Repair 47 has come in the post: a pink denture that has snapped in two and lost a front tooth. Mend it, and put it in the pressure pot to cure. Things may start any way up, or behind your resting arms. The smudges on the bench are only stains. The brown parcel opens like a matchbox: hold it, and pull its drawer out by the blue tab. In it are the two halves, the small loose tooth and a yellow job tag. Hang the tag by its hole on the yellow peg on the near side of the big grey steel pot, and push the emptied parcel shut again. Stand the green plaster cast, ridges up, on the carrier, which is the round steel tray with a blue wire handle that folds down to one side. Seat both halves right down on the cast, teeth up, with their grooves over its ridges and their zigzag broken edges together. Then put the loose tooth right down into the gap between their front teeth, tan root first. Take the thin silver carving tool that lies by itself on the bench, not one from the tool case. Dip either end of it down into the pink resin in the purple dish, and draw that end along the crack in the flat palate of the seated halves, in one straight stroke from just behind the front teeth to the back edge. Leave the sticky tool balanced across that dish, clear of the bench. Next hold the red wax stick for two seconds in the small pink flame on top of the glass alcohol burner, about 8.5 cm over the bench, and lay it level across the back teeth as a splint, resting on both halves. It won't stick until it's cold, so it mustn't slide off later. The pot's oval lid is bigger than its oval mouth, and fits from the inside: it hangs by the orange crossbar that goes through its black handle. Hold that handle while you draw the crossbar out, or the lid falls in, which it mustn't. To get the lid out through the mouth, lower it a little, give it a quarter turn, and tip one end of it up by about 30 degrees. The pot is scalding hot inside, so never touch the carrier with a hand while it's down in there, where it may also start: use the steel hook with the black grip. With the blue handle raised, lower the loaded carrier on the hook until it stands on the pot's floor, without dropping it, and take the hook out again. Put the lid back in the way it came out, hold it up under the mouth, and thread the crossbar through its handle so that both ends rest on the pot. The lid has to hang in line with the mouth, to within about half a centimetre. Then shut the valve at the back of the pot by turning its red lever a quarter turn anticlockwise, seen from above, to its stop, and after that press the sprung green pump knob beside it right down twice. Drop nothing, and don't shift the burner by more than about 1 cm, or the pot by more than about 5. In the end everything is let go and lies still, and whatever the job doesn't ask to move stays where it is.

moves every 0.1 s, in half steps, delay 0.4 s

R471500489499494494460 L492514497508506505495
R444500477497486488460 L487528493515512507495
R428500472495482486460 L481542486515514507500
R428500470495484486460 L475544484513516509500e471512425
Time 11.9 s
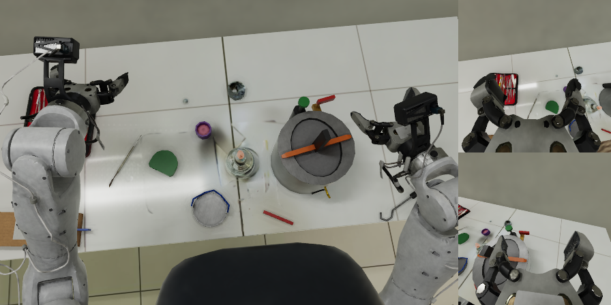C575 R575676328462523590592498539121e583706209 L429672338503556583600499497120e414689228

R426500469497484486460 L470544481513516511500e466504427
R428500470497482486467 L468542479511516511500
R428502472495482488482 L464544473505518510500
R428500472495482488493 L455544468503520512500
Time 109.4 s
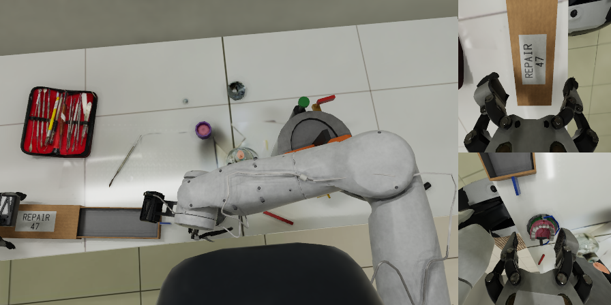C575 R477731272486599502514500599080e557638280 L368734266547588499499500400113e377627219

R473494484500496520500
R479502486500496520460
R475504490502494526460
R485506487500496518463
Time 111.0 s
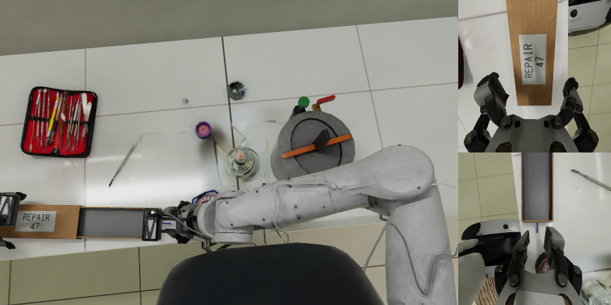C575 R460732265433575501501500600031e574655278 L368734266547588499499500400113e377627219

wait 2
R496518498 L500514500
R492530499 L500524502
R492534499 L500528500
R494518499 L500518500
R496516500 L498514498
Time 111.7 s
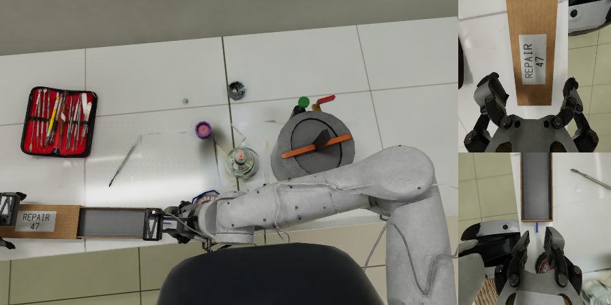C575 R460733265433574501501500600031e574656278 L368734266547588500499500400113e377627220

R496516502 L498514502
R496518502 L500514502
R496514500 L502514500
R496514500 L502514500
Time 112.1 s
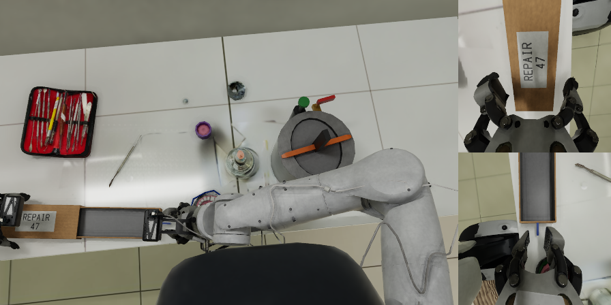C575 R458738265433574501502500600031e572659277 L368738266547588500499500400113e378630222

R496516500 L500514500
R496512502 L500510502
R498506500500498500490 L500506502500500500490
R498502500500498500490 L500502502500500500490
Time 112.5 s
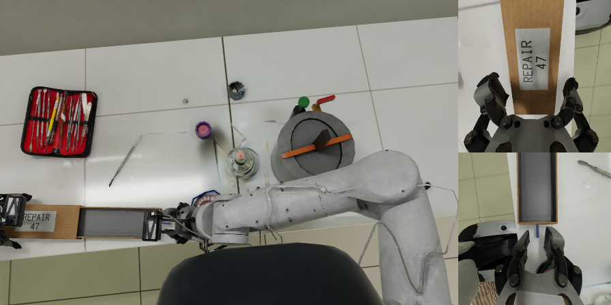C575 R458740265433574501502500600031e571660277 L368741266547588500499500400113e378632223

R500502502500500500482 L500502500500500500481
R500502502500500500485 L502500500500500500481
R500500502500500500487 L502500500500502500481
R500500500500500500492 L500500502500500500481
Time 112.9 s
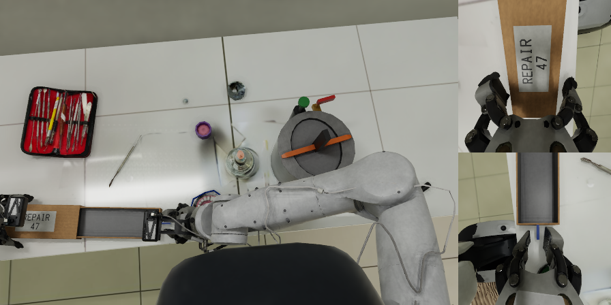C575 R457742265433574500501500600025e570661277 L368743266547588500499500400107e378633224

L500500502500500500490
L500500502500500500490
L500500502500500500490
hold
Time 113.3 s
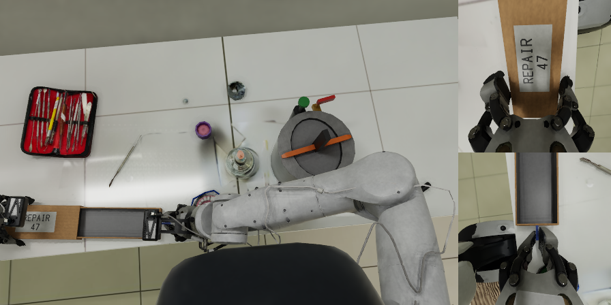C575 R457742265433574501501500600005e570661276 L368743266547588500499500400097e378633224

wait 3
R476500498 L528500500
R454500498 L556500501
R442500499 L580498501
R500500500 L500500500500500500490
R500500500 L500500500500500500490
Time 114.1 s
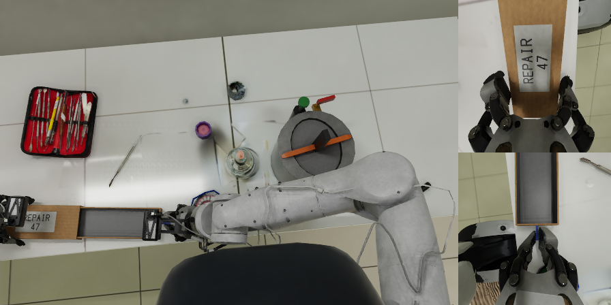C575 R456742265433574501501500600005e569661276 L368743266546589500499500400097e378632224

L490500499
R490500501 L494500497
hold
hold
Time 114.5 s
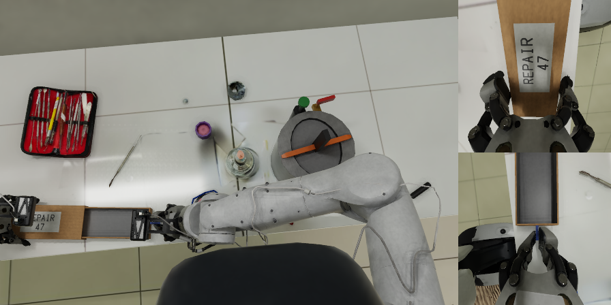C575 R451742266433574501501500600005e564662276 L370743266542591500501500400098e377630221

R496494500 L502494498
R494486499 L504488496
R482486500 L516488499
R472490501 L526492500
R458494502 L538496501
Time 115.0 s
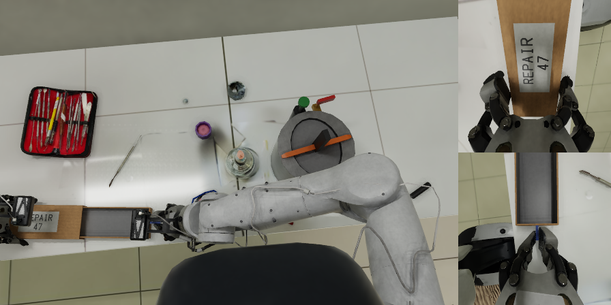C575 R450742266433574501501500600005e563662276 L369743266542591500501499400098e377630221

R452496502 L544498500
R446496503 L550498500
R444496503 L554498503
R446498503 L552498503
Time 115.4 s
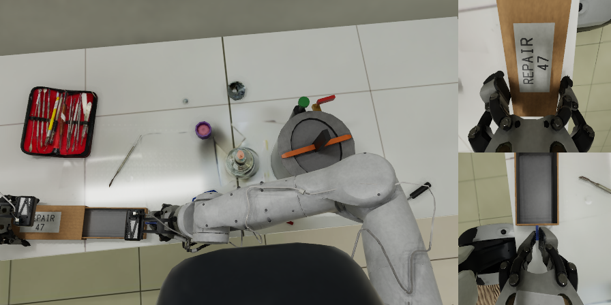C575 R447741265433575500501500600005e560662276 L372742266541591500501499400098e376628218

R453498504e463518483 L546500502
R466498503e475516486 L536500501
R472498501 L530500501
R474498502 L526500502
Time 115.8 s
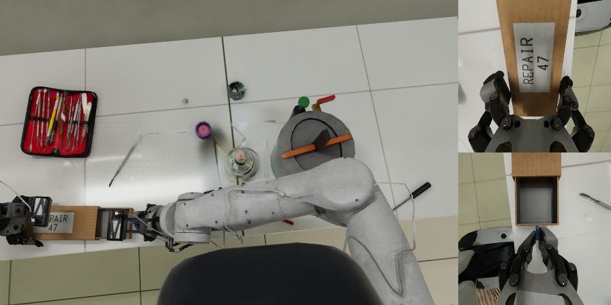C575 R437741265433575500501500600005e552664274 L380742265541591499501499400098e376627215

R478498504 L522500502e503490508
R482498502 L518500502e503490510
R484500501 L510500501
R484500501 L506500501
